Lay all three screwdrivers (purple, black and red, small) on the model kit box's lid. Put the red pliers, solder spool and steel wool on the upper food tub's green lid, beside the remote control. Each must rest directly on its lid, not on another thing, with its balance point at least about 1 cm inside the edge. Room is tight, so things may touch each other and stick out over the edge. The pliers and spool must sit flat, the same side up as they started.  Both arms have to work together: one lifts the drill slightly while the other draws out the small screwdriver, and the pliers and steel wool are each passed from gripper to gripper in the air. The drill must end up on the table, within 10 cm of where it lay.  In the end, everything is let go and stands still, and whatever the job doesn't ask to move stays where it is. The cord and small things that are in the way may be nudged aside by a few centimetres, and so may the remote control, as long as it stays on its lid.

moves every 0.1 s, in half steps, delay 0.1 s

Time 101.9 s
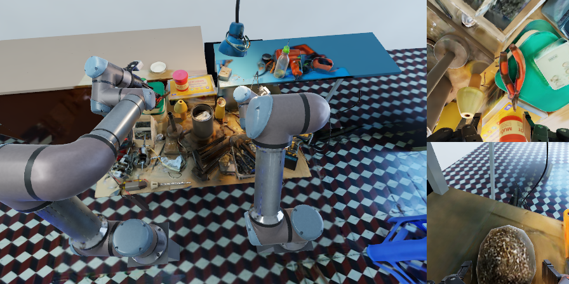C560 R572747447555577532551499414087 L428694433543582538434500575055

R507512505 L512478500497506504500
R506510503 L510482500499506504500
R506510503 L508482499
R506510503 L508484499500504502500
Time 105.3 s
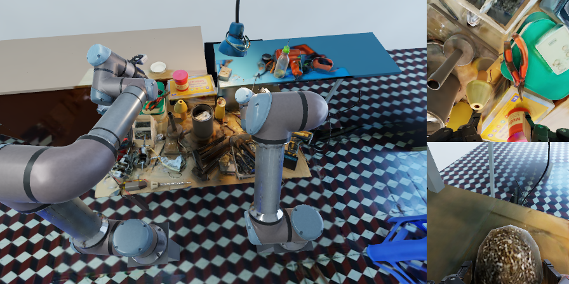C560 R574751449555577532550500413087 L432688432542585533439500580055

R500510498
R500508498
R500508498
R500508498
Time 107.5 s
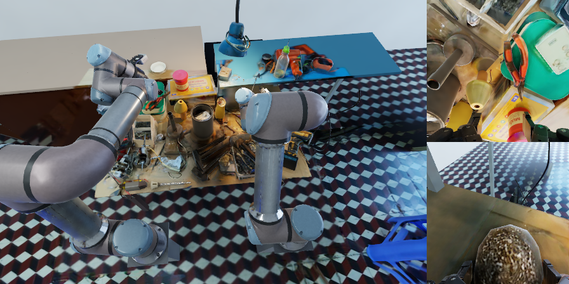C560 R575751449555577532550500413087 L433688432542585533439500580055

R500500500500500500479
R500500500500500500478
R500500500500500500478
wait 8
R498488498 L504500499498504502533
R497478493500498500490 L511500496498508502533
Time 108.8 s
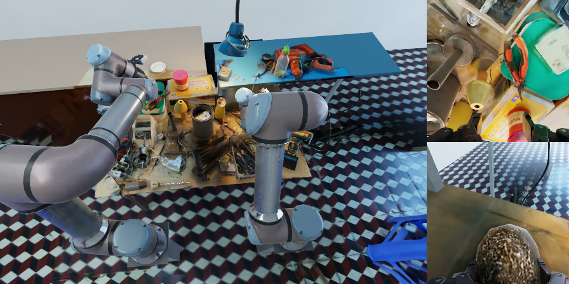C560 R575751449555577532550500413074 L433688432542585533439500580055

R497466491 L517500495497510504533
R488464490500490500490 L521502496499512504533
R482462489500484500490 L523502494499514504522
R474464487500478500490 L523502494499514504506
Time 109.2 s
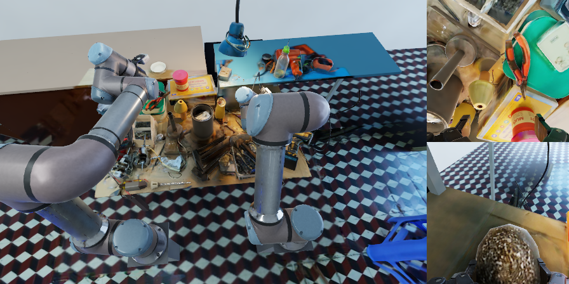C560 R574748448555577532551500414074 L434688432542585531442499582085

R477470490500480500490 L519502495500512502500
R473472489500476500490 L521502496500512502500
R471472489500474500490 L521502496500512502500
R468472488500472500490 L523500496499512504500
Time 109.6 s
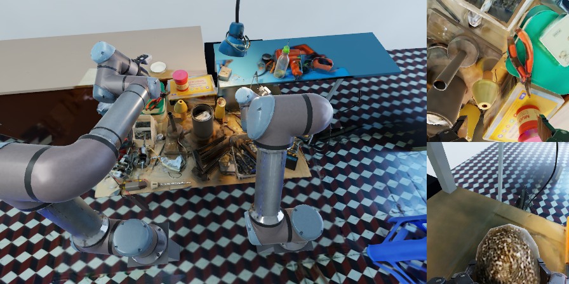C560 R571744447552577537559499419074 L436688431543586528447499585088

R464470487502470500490 L523500496499514504500
R471476491502476500490 L519500497499512504500
R469474491502474500490 L519502497497512504500
R469474491500474500490 L521502496498512502500
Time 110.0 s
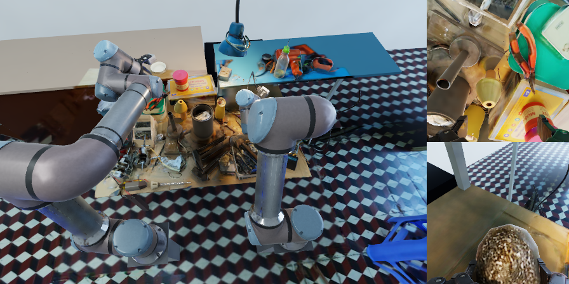C560 R568741445547577543567500426074 L439688430543586526451498587088

R465472490500470500490 L521502496498512502500
R464470487500468500490 L523502496500514502500
R471476491500474500490 L519500495500510502500
R469476491500474500490 L521500496500512502500
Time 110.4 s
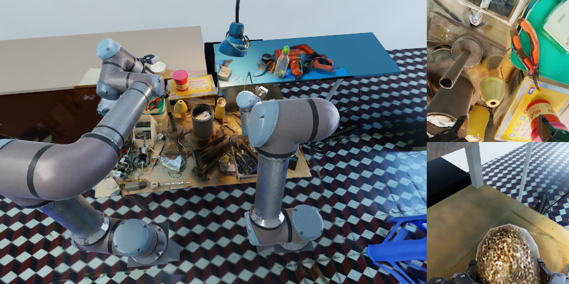C560 R564738444541577548576500435074 L441688430544587523456498590088

R470476489500474500490 L521500496499512504500
R466474488500472500490 L523500496499512504500
R464470487500470500490 L523502496499514504500
R471476489500474500490 L519502497499510504500
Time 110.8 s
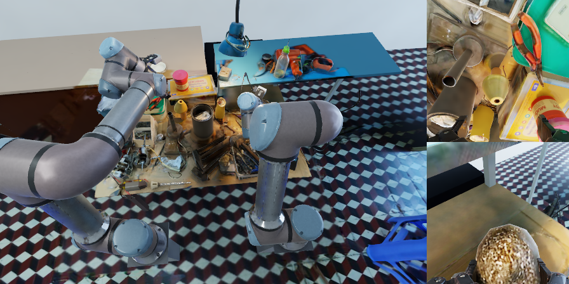C560 R560735443536578552582500443074 L444688429544588521460498592088

R470476489500474500490 L519502497500512502500
R470474489500474500490 L519502495500512502500
R468472488502472500490 L521502496500512502500
R466470486502470500490 L523500494499514504500
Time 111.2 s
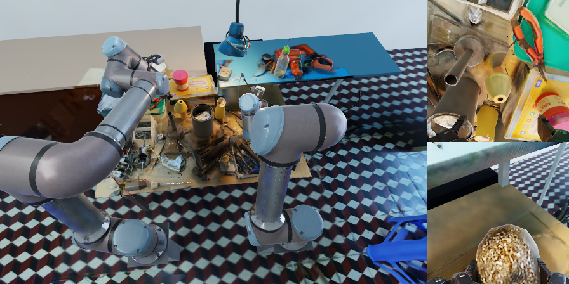C560 R557733441531578555588500452074 L446688429543588519464498593088

R471476489502474500490 L519500495500510502500
R471476489500474500490 L521500496499512504500
R470476489500474500490 L521502496499512504500
R468474486500472500490 L521502496497512504500
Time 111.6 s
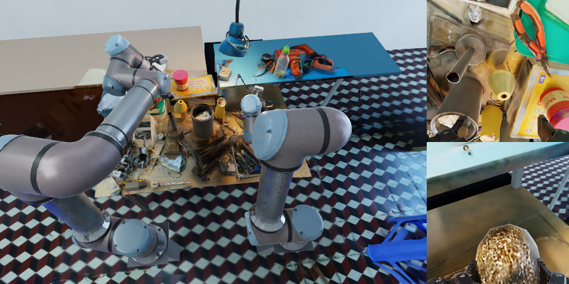C560 R552729440523578559593500463073 L449688428543589517469497595088

R464472486500470500490 L523502496497514504500
R472476487500474500490 L519502497498510502500
R472476487500474500490 L519502497500512502500
R470476487500474500490 L519502495500512502500
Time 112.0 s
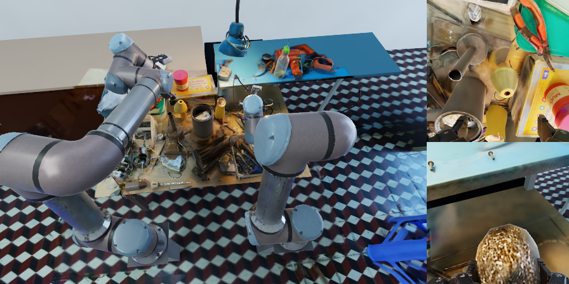C560 R548726438516578561597500474073 L451688427543589514474498597088

R468474486500472500490 L521500496500512502500
R464472484500470500490 L523500494499514504500
R472478487500474500490 L519500495499510504500
R472478487500474500490 L519502495499512504500
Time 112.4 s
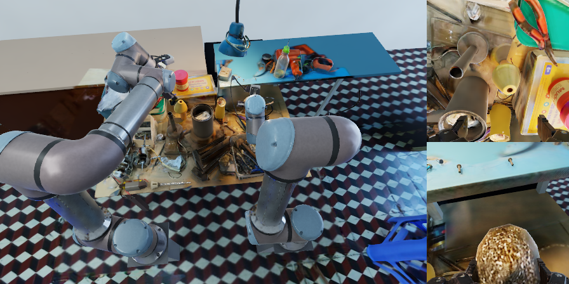C560 R545723436509578562599500486073 L453688427543590512479497598088

R470476487500474500490 L521502496499512504500
R468474484500472500490 L523502496500512502500
R464472484500470500490 L523502496499514504500
R472478487500474500490 L519502497500510502500
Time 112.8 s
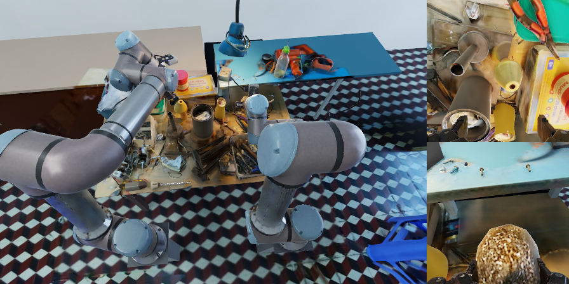C560 R541720435502578563600500497073 L456688426542590509484497599088

R472478487500474500490 L519502495500512502500
R470478485500474500490 L519502495500512502500
R468476484500472500490 L521502496499512504500
R465474482500470500490 L523502494499514504500
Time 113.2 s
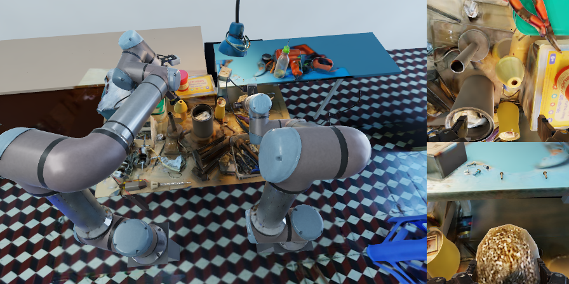C560 R537717433495578563600500508073 L458688426542591507489497599088

R472478487500474500490 L519502495499510504500
R472478485500474500490 L519502495499512504500
R470476485500474500490 L519502495498512502500
R468474484500472500490 L521502496497512504500
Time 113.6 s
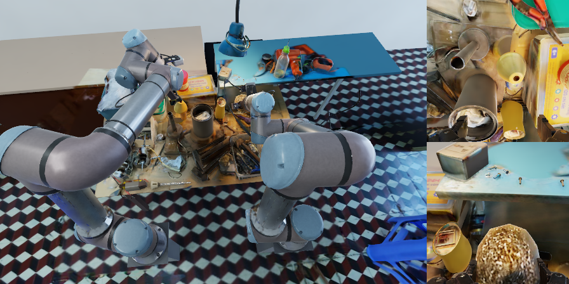C560 R533714431488578562598500519073 L460688425541591505494497600088

R464472484500470500490 L523502496497514504500
R472478487500474500490 L519502495500510502500
R472478487500474500490 L519502495500512502500
R470476489502474500490 L519502495500512502500
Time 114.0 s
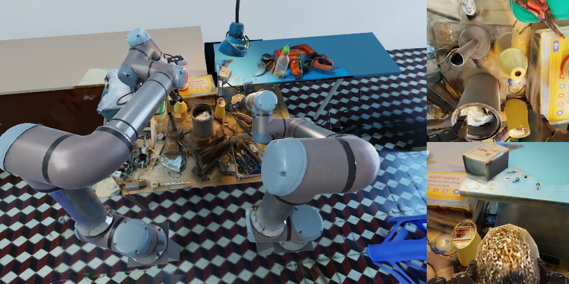C560 R530712429481578560596500529073 L463688424540592503498498600088

R468472486502472500490 L521502496499512504500
R464470486502470500490 L523502494499514504500
R471476489500474500490 L519502495499510504500
R470476489500474500490 L519502495500512502500
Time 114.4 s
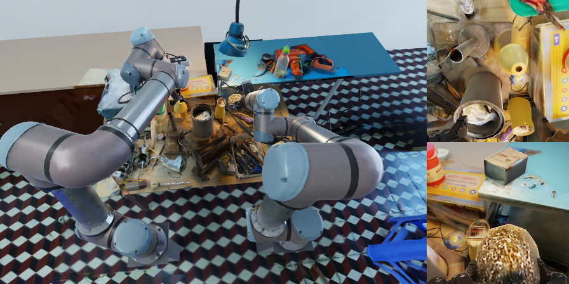C560 R526709427474578557591500541073 L465688424539592500504498600088

R470476489500474500490 L519502495500512502500
R466474488500472500490 L521502496500512502500
R464472486500470500490 L523502494499514504500
R471476489500474500490 L519502495499510504500
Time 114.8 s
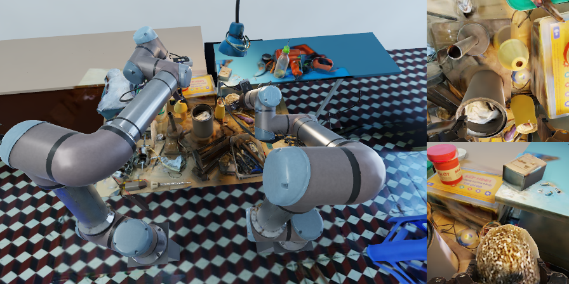C560 R522706426467578554586501551073 L468688423538593498509498600088

R470476489500474500490 L519504495499512504500
R470476489502472500490 L519504495499512504500
R466474488502472500490 L521504496499512504500
R462472487502470500490 L523504494499512504500
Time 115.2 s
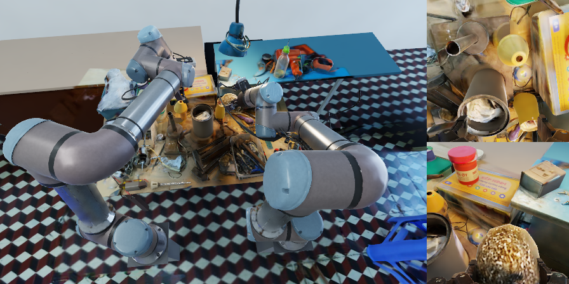C560 R518704424461578550580501561073 L470688422536593496513498599088

R469476491500476500490 L519504495500510502500
R467476490500474500490 L519504495500510502500
R466476488500472500490 L519504495500510502500
R464474487500470500490 L521504496498510502500
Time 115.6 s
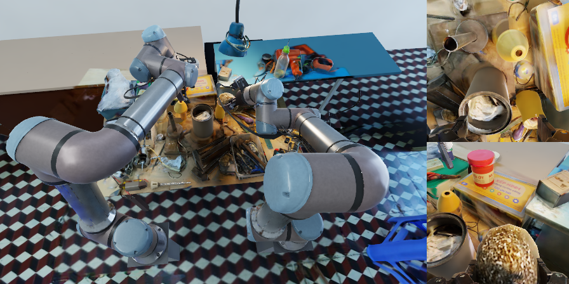C560 R514701423456578545572501569073 L472689422535593495518499598088

R462474487500468500490 L521504494498510502500
R470478489502474500490 L519504495498508502500
R468478488502474500490 L519504495500506502500
R466478488502474500490 L519504495500506502500
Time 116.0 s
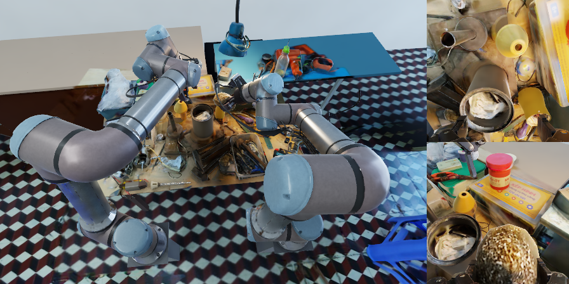C560 R510699421451578540564501577073 L474689421534594493521499598088

R464476487500472500490 L521506496
R460474487500470500490 L521506494500506502500
R467478490500476500490 L519506495
R467478490500474500490 L519506495
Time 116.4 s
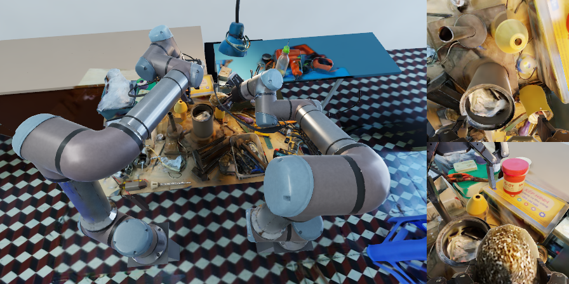C560 R506696419447578534554501584073 L477689420534594492524500597088

R465480490500474500490 L519506495
R464478487500470500490 L521506496
R460476487500468500490 L521508496
R467480490500474500490 L517508495
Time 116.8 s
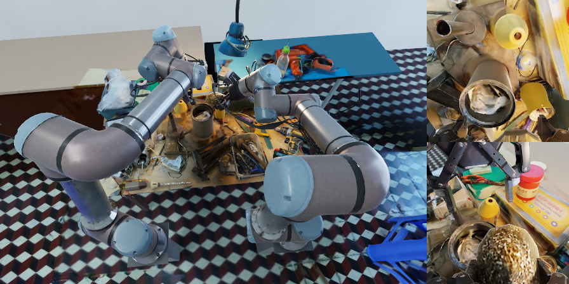C560 R502693418443578528545501590073 L479690420533594492525500597088

R467482490500476500490 L517508495
R469482491500476500490 L517508495
R469482491500476500490 L517508495
R471482491500478500490 L517508495
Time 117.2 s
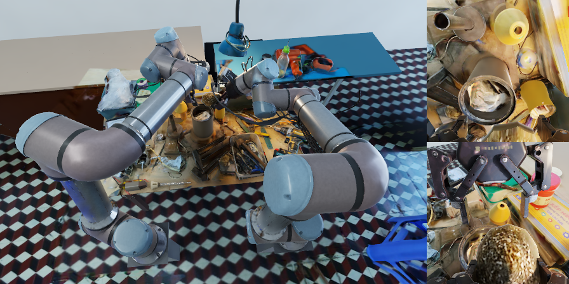C560 R498691416441578521535501594073 L481690419533594492525500597088

R479486492500482500490 L519508495
R485492495500488500490 L521506494
R490494498500494500490 L523506494
R494498499 L523506494
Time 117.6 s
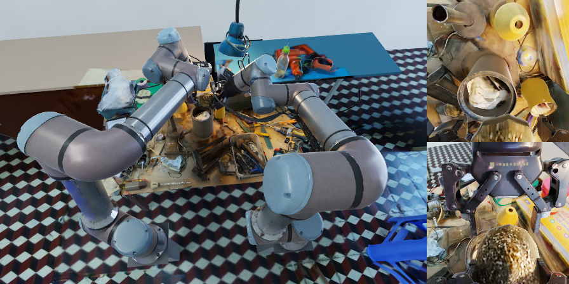C560 R495689415439578516527501596073 L484691419533594492525500597088

R498498502 L521506494
L519506495
L517506495
L517506495
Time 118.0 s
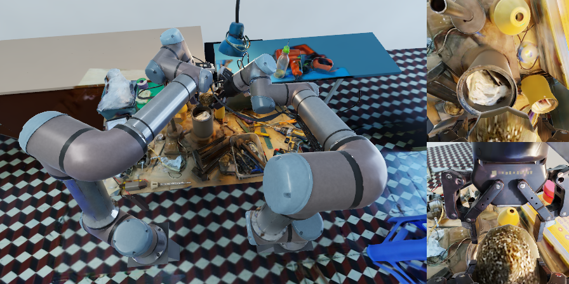C560 R495689415439578516527501596073 L486691418533594492525500597088

L515504495
L515504497
L513504496
L511504498
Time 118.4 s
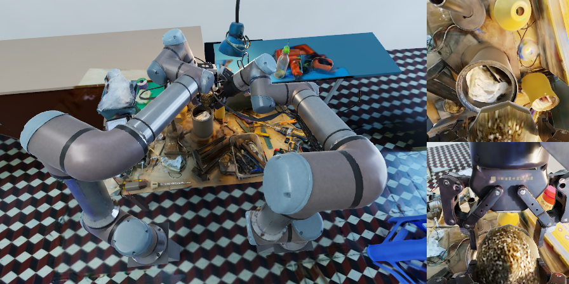C560 R495689415439578516527501596073 L488691417533594492525500597088

L511504498
L509504497
L509504497
L509506497
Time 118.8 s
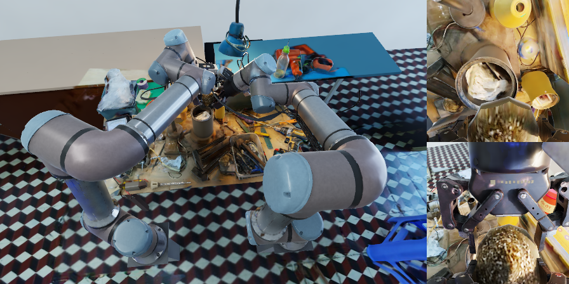C560 R495689415439578516526501596073 L489691417533594492525500597088

L509506497
L509506497
L509504497
L509504497
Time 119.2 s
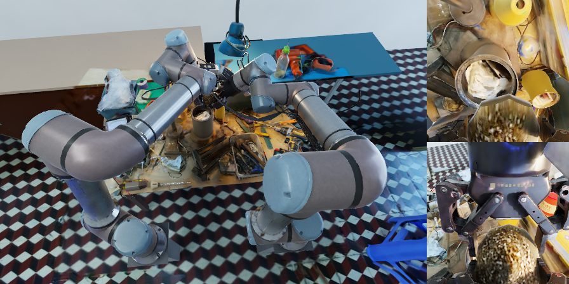C560 R495689415439578516526501596073 L490692417533594492525500597088

L509504497
L509504497
L507504497
L504504499
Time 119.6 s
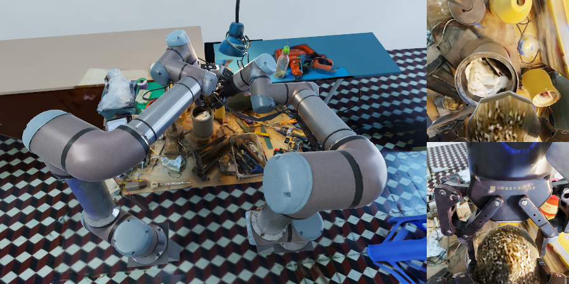C560 R495689415439578516526501596073 L491692417533594492525500597088

L502504498
hold
hold
L500502500500502500464
L500502500500502500464
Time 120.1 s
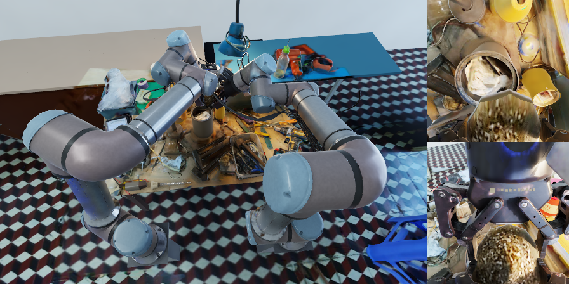C560 R495689415439578516526501596073 L491692417533594492525500597088

L500502500500502500464
hold
L500502500500500500475
L500502500500500500476
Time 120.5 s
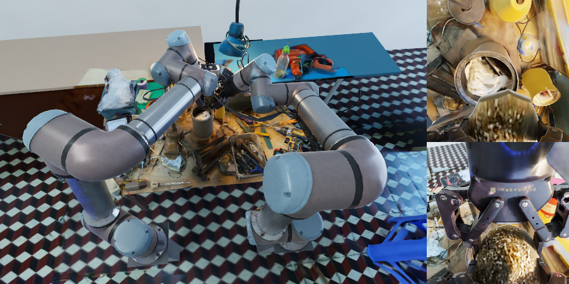C560 R495689415439578516526501596073 L491692417533594492526499597076

L500502500500500500476
L500502500500500500476
L502502500
L500502500
L500502498
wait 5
R500500500502500500514
R500500500502500500514
R500500500502500500514
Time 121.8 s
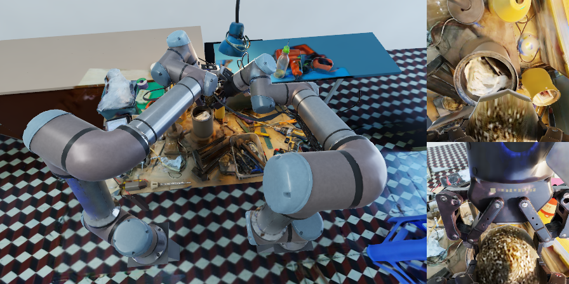C560 R495689415439578516527501596073 L492692417533594492526499597076

R500500500500500500514
R500502498500500500508
R500504498
R500504498
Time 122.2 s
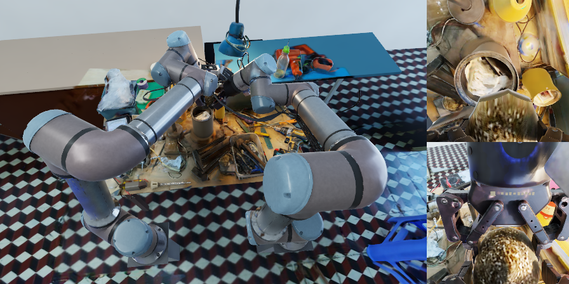C560 R494689415439577517526500596087 L492692416533594492526499597076

R500504498
R500504498
R500504498
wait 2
R509500497 L489496504500498500490
R519498495 L478496508
R527496495498502500500 L467496513
R532494491 L459494515500496500490
R534492492 L454494516
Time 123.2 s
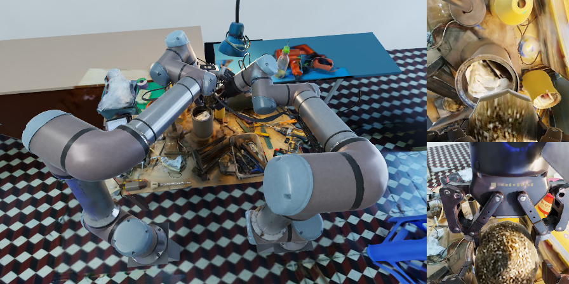C560 R496689415439578517527500596087 L490692417533594492525500597076

R536492490498502502500 L453494516500496500490
R536492490 L453494516
R528494493 L463494514
R527498495493510503500 L463496516500492500490
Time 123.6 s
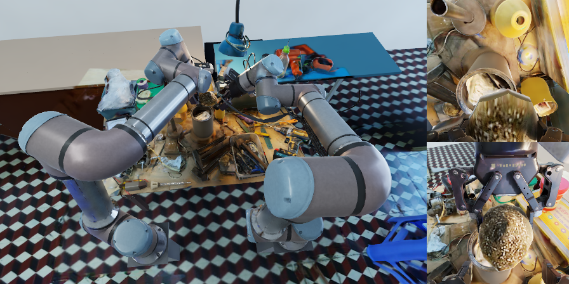C560 R500688414439578516527501596087 L485692418533594492524500597076

R527504497487516504500 L464498518500488500490
R529508497483522505500 L462498520500484500490
R529514499478530508500 L459500523500480500490
R528518501474536510500 L457500525500478500490
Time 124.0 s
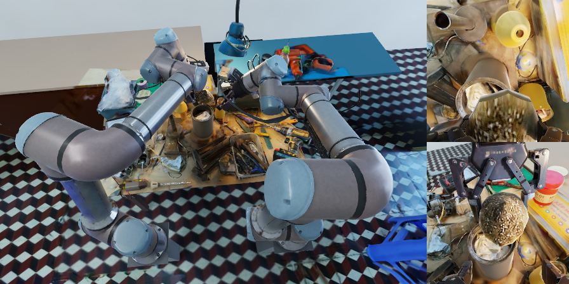C560 R504688413439577517533506594087 L480691421533594494520500598076

R522516500476534508500 L464502520500480500490
R520518503476536508500 L464502522500478500490
R517522505474540510500 L463502524500476500490
R513520504478534508500 L468502521500478500490
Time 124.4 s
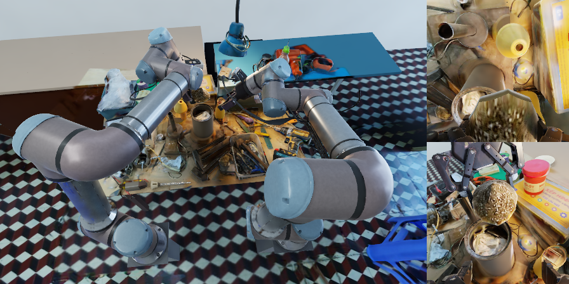C560 R507691413439577517545516588087 L475691423534594497511500599076

R513522506476536510500 L466502522500476500490
R513524506474538510500 L464504522500474500490
R511520506476534508500 L468504521500478500490
R513522508474536510500 L466504522500476500490
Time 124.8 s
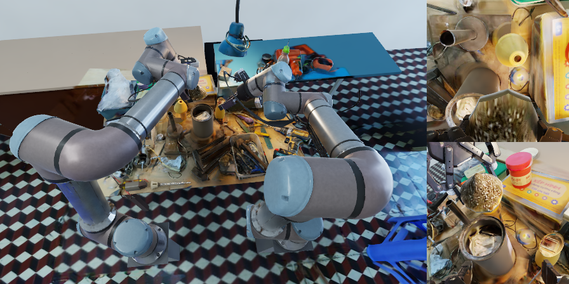C560 R508693414439577519557527578087 L471692426534594500501500600076

R513522508472538509500 L465504524500476500490
R513520508476534508500 L468504521500478500490
R513522508474536508500 L466504522500476500490
R515522509474540510500 L466506522500474500490
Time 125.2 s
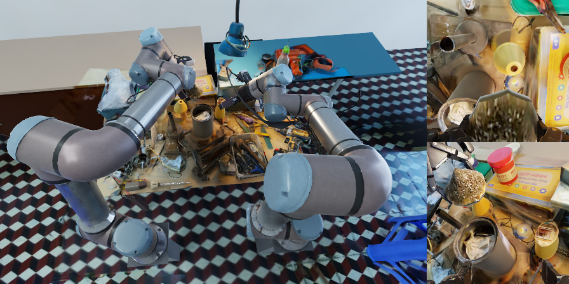C560 R510696415439576520567537565087 L468692428534594503491500600076

R513520508476534508500 L468504521500478500490
R514522511474538510500 L468506523500476500490
R514522511474538510500 L465506524500474500490
R514520511476534508500 L468506521498478500490
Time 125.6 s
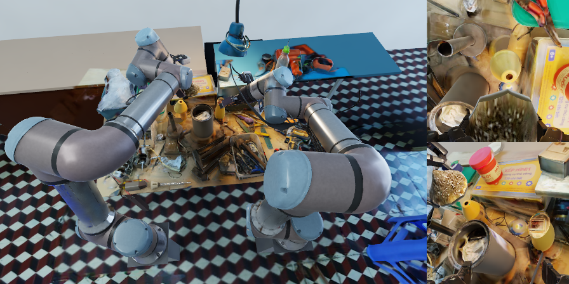C560 R511698415439576521574545550087 L464692431533594507481499598076

R514520511474536508500 L466508522498476500490
R516522511474538510500 L464508522498476500490
R515518509476534508500 L468508521500478500490
R516520511474536510500 L468506523500476500490
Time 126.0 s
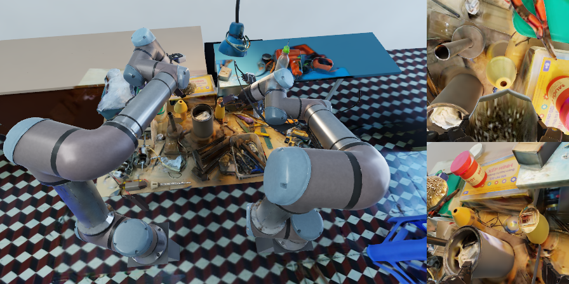C560 R513700416440576522578551535087 L460692433533594510473500596076

R516522511474540510500 L465508524500474500490
R514518511476534508500 L470508521500478500490
R514520511474536508500 L466508522498476500490
R516522511474538510500 L463508524498476502490
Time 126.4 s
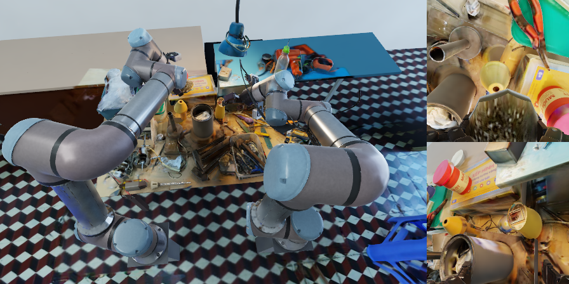C560 R515703418440577524580557517087 L457692436532594513463499593076

R514518511476534508500 L468508521498478502490
R516520511474536508500 L466506522500476502490
R516520511474538510500 L465506524500474500490
R514518511476534508500 L470506523500478500490
